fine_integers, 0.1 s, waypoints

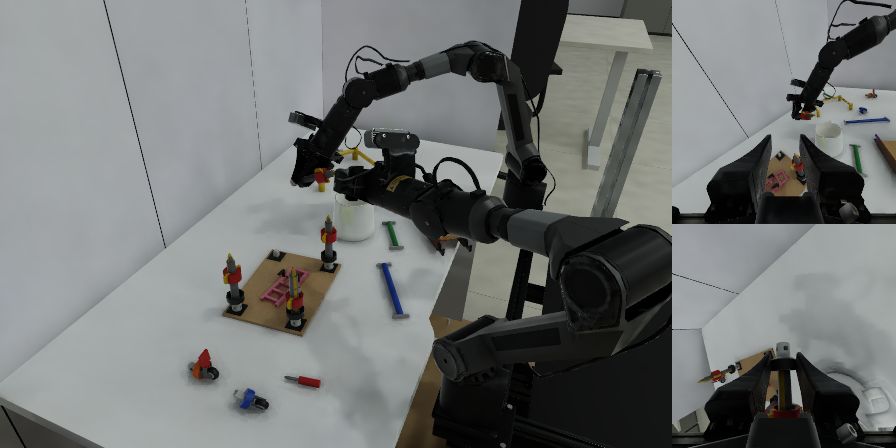R 433 -23 124, 41 40 -82, -27 -80 -53, 31. L 253 139 245, 81 -54 -21, -58 -77 -25, 36. Camera -31 842 643, 34 -77 -55, -91 -41 0
43272,-2295,12416,-25456,5186,-4667,3090,25273,13909,24550,20906,-9445,18337,3559

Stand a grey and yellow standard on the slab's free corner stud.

40895,-1401,12943,-24568,6790,-3002,2102,26872,9099,22911,19958,-10643,19755,3517
